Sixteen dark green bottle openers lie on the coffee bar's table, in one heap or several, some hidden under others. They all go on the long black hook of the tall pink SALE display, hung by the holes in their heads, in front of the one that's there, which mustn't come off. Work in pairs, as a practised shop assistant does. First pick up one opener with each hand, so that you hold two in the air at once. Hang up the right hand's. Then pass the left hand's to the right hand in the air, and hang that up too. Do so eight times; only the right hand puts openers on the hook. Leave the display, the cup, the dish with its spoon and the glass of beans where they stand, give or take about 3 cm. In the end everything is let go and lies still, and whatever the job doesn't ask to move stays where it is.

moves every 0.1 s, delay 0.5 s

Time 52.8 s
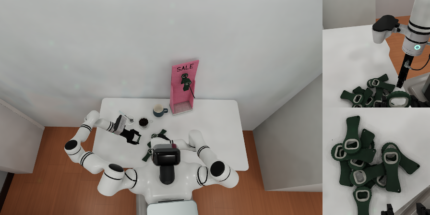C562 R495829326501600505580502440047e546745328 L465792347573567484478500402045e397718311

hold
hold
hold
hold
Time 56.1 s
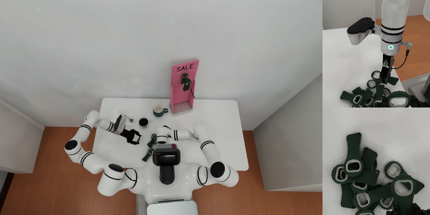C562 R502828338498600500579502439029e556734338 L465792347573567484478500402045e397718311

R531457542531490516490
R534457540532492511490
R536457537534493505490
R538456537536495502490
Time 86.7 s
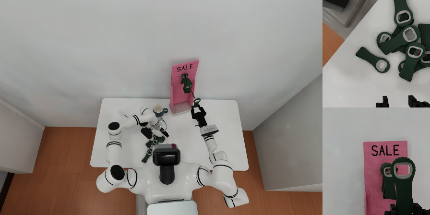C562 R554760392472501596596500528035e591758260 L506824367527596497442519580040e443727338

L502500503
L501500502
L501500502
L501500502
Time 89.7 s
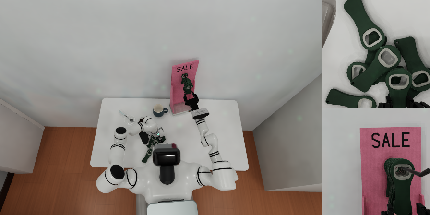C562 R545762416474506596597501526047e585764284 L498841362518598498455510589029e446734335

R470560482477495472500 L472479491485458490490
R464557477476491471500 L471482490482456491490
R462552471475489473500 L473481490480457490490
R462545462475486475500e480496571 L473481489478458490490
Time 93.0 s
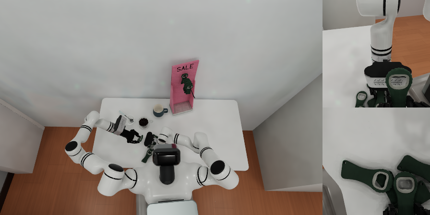C562 R493845345487599502525501597041e553749327 L465793347573566484478501402029e397720311

hold
hold
hold
hold
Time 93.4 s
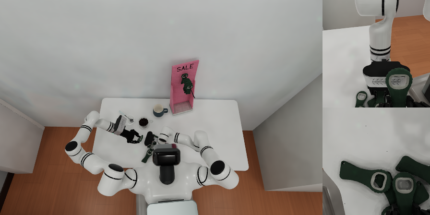C562 R493845346487599502525501597030e553747328 L465793347573566484478501402029e397720311

hold
R504492500
R507484501
R515465503
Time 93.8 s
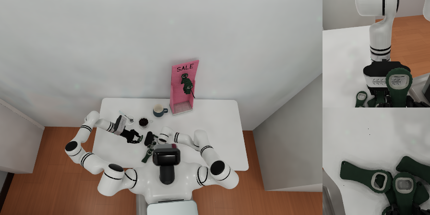C562 R493845346487599502525501597030e553746329 L465793347573566484478501402029e397720311

R521450504e529476524
R524445509504502506490e547476522
R525445513507503511490
R528450518511508519490
R526452524515514526490
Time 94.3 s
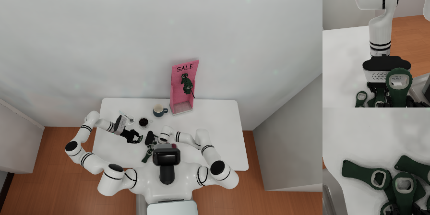C562 R495840346487599502525502597030e557745331 L465793347573566484478501402029e397720311

R530455525515517528490
R531455527514519528490
R534455528514520526490
R536456528514519524490
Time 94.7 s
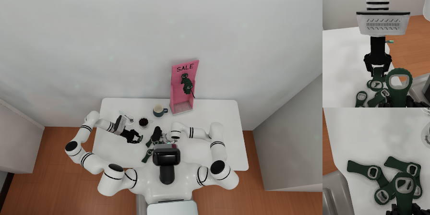C562 R502818348474596509528499596030e577738334 L465793347573566484478501402029e397720311

R537457529514519523490
R539457530514519521490
R539458530515519519490
R539459531516519518490
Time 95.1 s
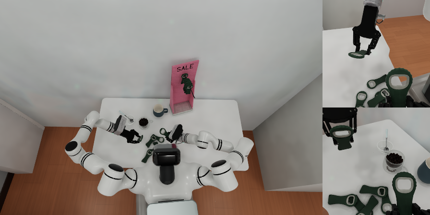C562 R512798358446574539552493585030e608740312 L465793347573566484478501402029e397720311

R539460531518519517490
R539460532519520516490
R537462530519519515490
R535462528520518514490
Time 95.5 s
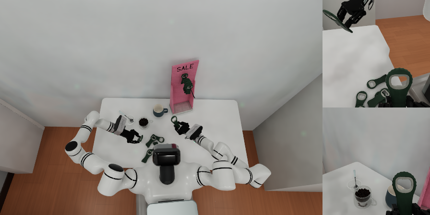C562 R527779371441544568574495567030e616742281 L465793347573566484478501402029e397720311

R526472520516514509490
R516482512510510506490
R507491506505504503490
R503496502
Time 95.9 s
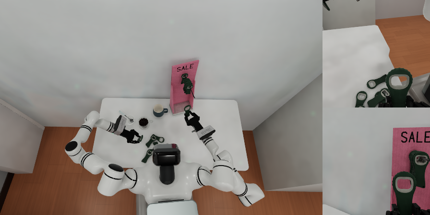C562 R543762383456511589590497544030e604749262 L465793347573566484478501402029e397720311

hold
hold
hold
hold
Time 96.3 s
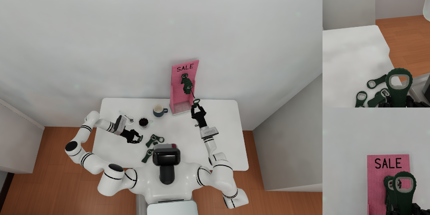C562 R552753390472489595596500528030e590757259 L465793347573566484478501402029e397720311

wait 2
R497500504500500499490 L508495500499500498490
R495501508500501498490 L517490500499500496490
R492504516500501497490 L537477499498501491490
R491507522 L551468498497502487490
R488508530 L561462498497503485490
R486507535 L563461498497502485490
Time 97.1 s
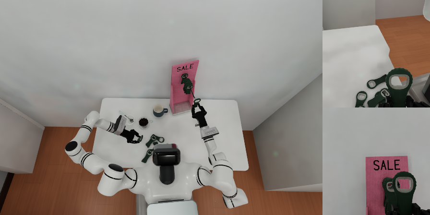C562 R553752390472488595596500528030e590758260 L465792347573566484478500402029e398720311

R483505541 L564460497497502484490
R482503544 L563461497497502484490
R485501529 L563461497497502485490
R490500513 L564460496497503485490
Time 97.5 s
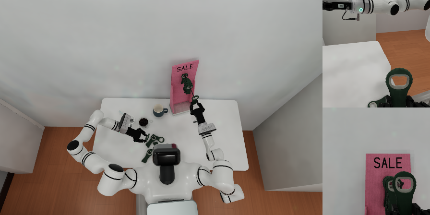C562 R551754398473489596596497527030e587761267 L480783346581555481478499402029e399722313

R497501504500500499515 L560462496497503485490
R499502501499500499515 L556464496497502486490
R502502493499500500513 L538476497498501491490
R504501485 L523485496499502494490
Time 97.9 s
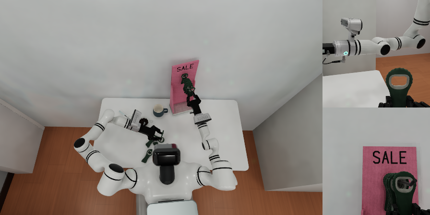C562 R546756413473489596596497527030e583765281 L505767344590536477476498403029e405727318

R511505466499499499500 L510494498e508507502
R516506451 L504497499
R515508441497491498508
R509509436495482497508e574450469
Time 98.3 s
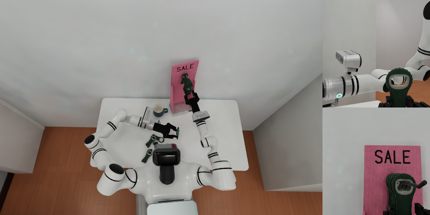C562 R545755415472489595596497527042e583765283 L526753343595518474474498403029e414733323

R503507432494474493505
R496506429493468492500
R491503428494466491500
R490503429494466490500
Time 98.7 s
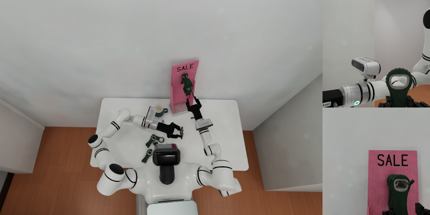C562 R547755400468489594595497531044e590760272 L530750342595514473473498404029e418735324

R488501431494467491500
R488499434494468492500
R490499452496476494500
R494500469498484495500
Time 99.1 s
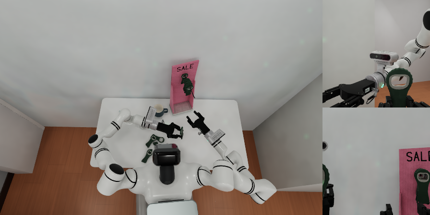C562 R544756372435498576576498565050e618735267 L530750342595514473473498404029e418735324

R498502486499493497500
R500502495
R501502499
R500502499
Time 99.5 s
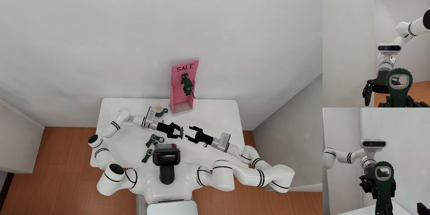C562 R538755346409511540540500592050e629711277 L530750342595514473473498404029e418735324

R501502499
R501502499
R501502500
hold
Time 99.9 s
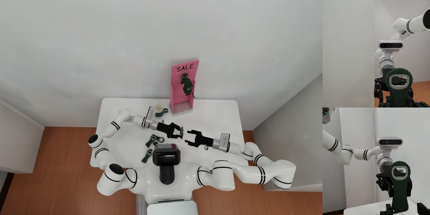C562 R536755340406514530531500595050e629707280 L530750342595514473473498404029e418735324

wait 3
R495501501
R491501502501499500500
R484500503502498501500
R479501505502498501500
R484500503
R492499501
R497499500
R498499500
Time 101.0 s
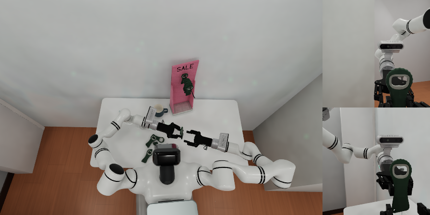C562 R535756341406514530530499595050e629708281 L530750342595514473473498404029e418735324

R498499500500499500460
R499499500500499500460
R500499500500500500461
R500500500500500500465
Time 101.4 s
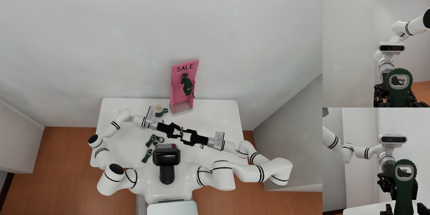C562 R530757342405514529529498596050e629711283 L530750342595514473473498404029e418735324

R500500500500500500465 L500500500500500500521
R500499500500500500465 L500500500500500500521
R502499500 L491499502500500500519
R505499499 L483498504
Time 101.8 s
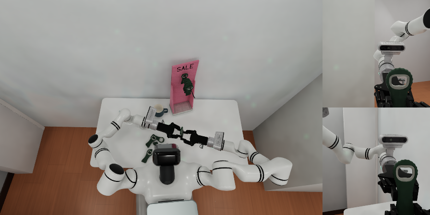C562 R530756342405514528528498596035e629711284 L530750342595514473473498404029e418735324

R512498500500501500490 L473506503497498506500
R517498503500503500490 L467514499494498512500
R515500523501513501490 L462532491489495524490
R512502542501522502490 L459546484485493533490
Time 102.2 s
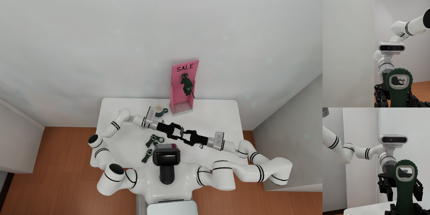C562 R530756342405514528528498596035e629711284 L530750342595514472472498404047e417734324

R511503558501530504490 L455553481485489537493
R512502567502534505490 L454553482486486538500
R516502566502536506490 L454553481488484538500
R520501563502537507490 L455552482491482537500
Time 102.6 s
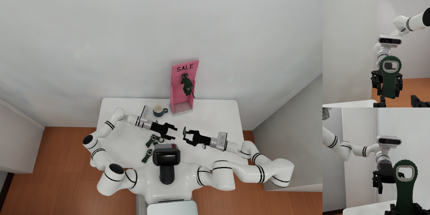C562 R534756344406513532532497595035e629711281 L520754342593524473476487404048e411729322

R522502555502535508490 L456550483494480536500
R522500549502532508490 L457548484496479536500
R516499532501522506490 L460549485500479534500
R509497518501513505490 L461554482502478534500
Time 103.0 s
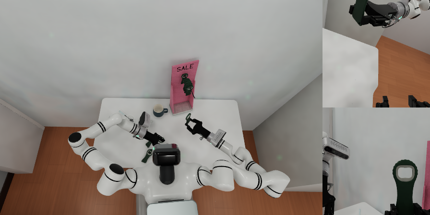C562 R541757367428509568568495573035e623725271 L502777333574563477508458410040e402710320

R505498507501506502490 L464571479504478532500e547557538
R502500502 L464588479505477531500e548593528
L480577484505484521500e537588514
L499554487503494509500e523563501
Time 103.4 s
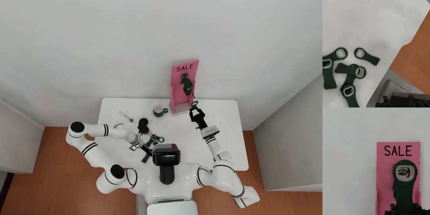C562 R550758388465502593593498535035e600752260 L483799326538591486558465427040e409694326

L505523491
L501506496
hold
hold
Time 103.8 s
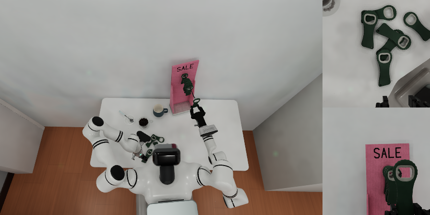C562 R552758391472500596596500528035e590758260 L468823321503600497585495447040e422706336

hold
L502506506502500499500
L504511513503500498500
R498500505 L508520521505500497500
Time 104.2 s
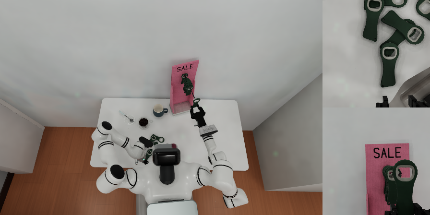C562 R552758391472500596596500528035e590758260 L468832319499600498586500449040e428721336

R496501510 L511527528508500497500
R492503516 L509527518505500498500
R490504521500500499490 L507524507502500498500
R487505529 L504518502e500516492
R485504536 L502513500
R483503538 L501507499
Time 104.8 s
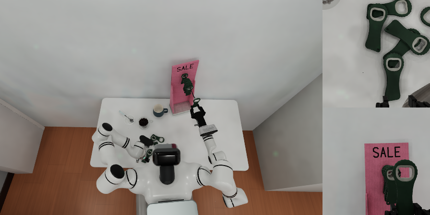C562 R552758392473500596596500527035e589759261 L470838326502600505586501450040e428724335

R482499538 L501504499
R486497523 L501502499
R491497509
R497499502500499501514 L501500499500500500461
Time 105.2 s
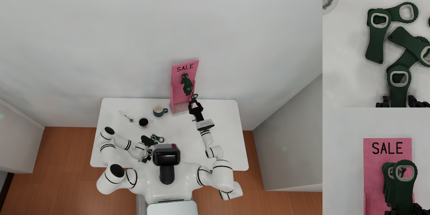C562 R550761402474501596596499526035e586762270 L472847330504600509586501449040e429731332

R499499501500499500514 L501500499500500500461
R501499492500499500512 L500500500500500500471
R503500484 L500500500500500500471
R508503470500500499500 L500490500500500500471
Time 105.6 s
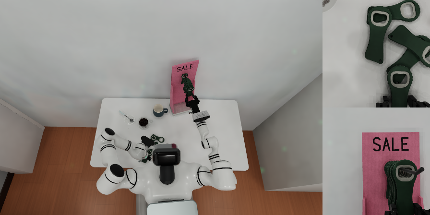C562 R545762414473501596596499527035e583765282 L472848330504600509586501450040e429732332

R511504459500500497500 L500480500
R497511469499497484500 L500460502
R482517483498494472500 L498445503
R464521496498489462492 L495440508498506496490e473450503
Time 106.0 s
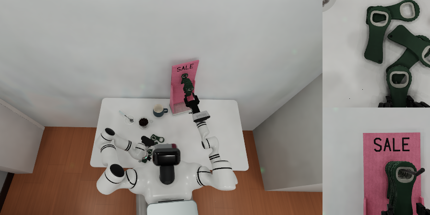C562 R545761412472501596596499528047e584765281 L472848330504600509586501450030e429732332

R455522503499486455492 L492442513496511492490e463439493
R453523504500482454494 L486447520496521484490
R454522502500480455500e517483578 L486451525498532478490
R460524499501478455500 L485460529501530477490e455467459
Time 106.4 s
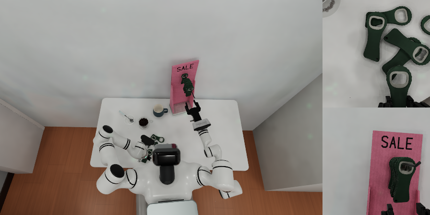C562 R545765400470507595594485530047e588762272 L473837328504600508587500450030e426725333

R476511499502486474500 L491462530505527476490e457489456
R478513498501485475500 L490463530507530473490e460507455
R485512498500489482500 L490466524507527474490e468513461
R478514494501484477500 L490465522512531470490e472524462
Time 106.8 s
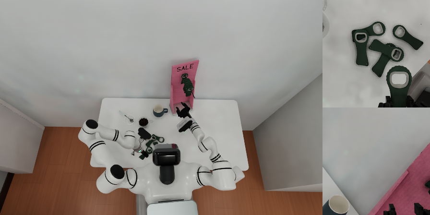C562 R528776401463533587560437549040e593760289 L472817329518598496570484430029e414705332

R487512496500488483500 L493471516511523475490e480522470
R479514493500483477500 L491471515514526472490e489531478
R488510497501488483500 L493483506508516481490
R480514490500482479500 L496489504507510484490
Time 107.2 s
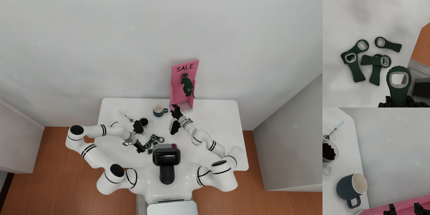C562 R517783400462550578516421559039e596752311 L469808337536593489538474411029e403701322

R477525485500474469500 L497485508514515482490
R472527479499467467500 L497491506509509488490
R472525478498466469500 L501497500502503495490
R476526474497465471500 L502498500
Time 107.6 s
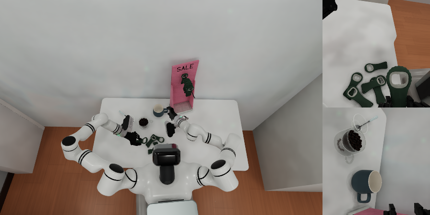C562 R511789398463561570481422559039e592743326 L466797344561578485495485401029e396709313

R474526470496463472500 L501499501
R477528466494463475500 L502499500
R477527462493463477500 L502498500
R481529457490466480500
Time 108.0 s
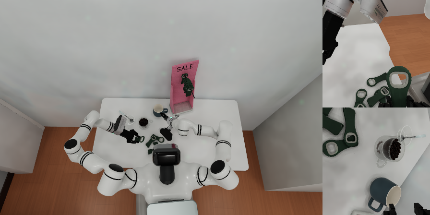C562 R501802390470580551425447539039e578730339 L464793347572567484478500402029e397716312

R482531454488468483500
R486531459488480488500
R488530462489492491500
R494521475493497495500
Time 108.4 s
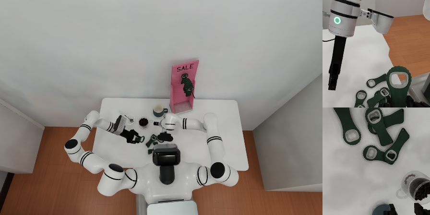C562 R493812379479592533402479498039e561722344 L464793347573567484478500402029e397717312

R496513486496499498500
R499505497e493498496
R498501499e496496500
R498498500
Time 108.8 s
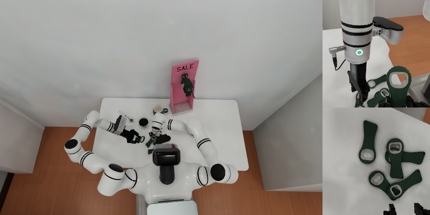C562 R487824364491599511407496463039e542724339 L465793347573566484478500402029e397717312

R499498503
R500499502
hold
hold
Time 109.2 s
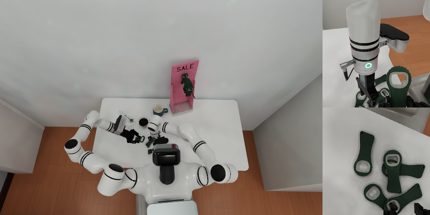C562 R486829359494600505408497462039e535726335 L465792347573566484478500402029e397717312

hold
R503507495502501501504
R507515489504501502500
R513527482505499503500
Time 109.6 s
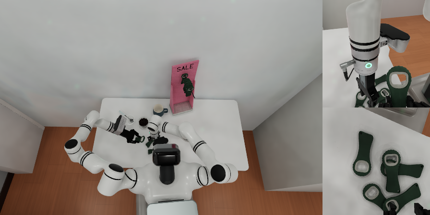C562 R486829359494600506408497462039e535726335 L465792347573566484478500402029e397717312

R516534481506499504500
R510531487504499503500
R502524496
R498516501
R499512498
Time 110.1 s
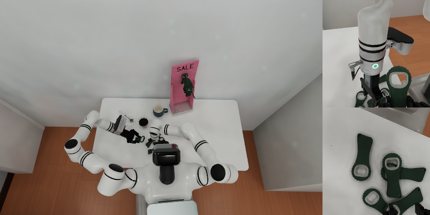C562 R488835356492599512407497463043e539729336 L465792347573566484478500402029e397717312

R499507498
R500504498
R500502499499500500460
R500501499500500500460
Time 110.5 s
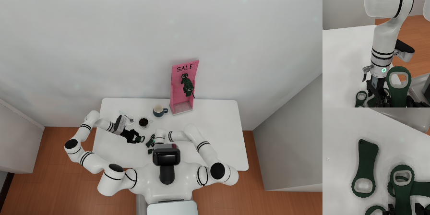C562 R490845353490598516408496462043e543734335 L465792347573566484478500402029e397717312

R500501499500500500468
R500501498500500500468e502505498
R500501499500500500468e502505498
hold
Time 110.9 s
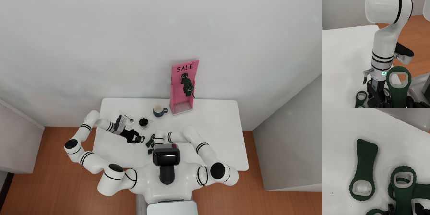C562 R490846353490598515408496462037e542735334 L465792347573566484478500402029e397717312

hold
hold
R501494499
R501488499
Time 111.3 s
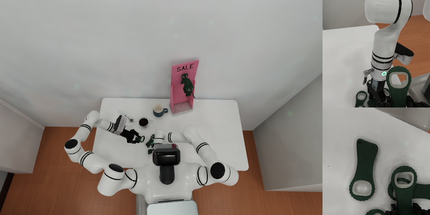C562 R490846353489598516408496462032e543736333 L465792347573566484478500402029e397717312

R501474501
R501463503
R500461505502506508490
R501464508503512516490
R506466511502522526490
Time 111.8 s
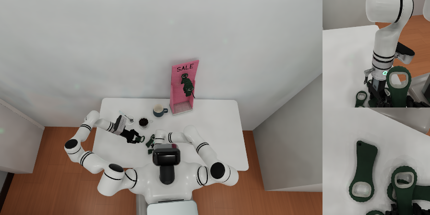C562 R490845352490598515408496462032e544734335 L465792347573566484478500402029e397717312

R509465515500533533490
R516463515495537535490
R518460516492537536490e590539451
R525460518490537534490
